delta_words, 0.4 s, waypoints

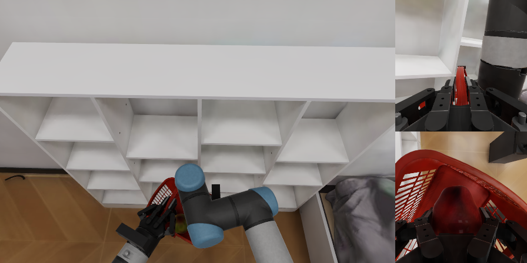R -1 882 216, 7 99 -11, -1 -11 -99, 63. L -87 769 231, 50 12 86, 86 -20 -47, 14. Camera 971, 0 84 54, 100 0 0

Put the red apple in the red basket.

R right 3 down 25 near 3 tipaway 0 close 34 L right 0 tipaway 0 close 14
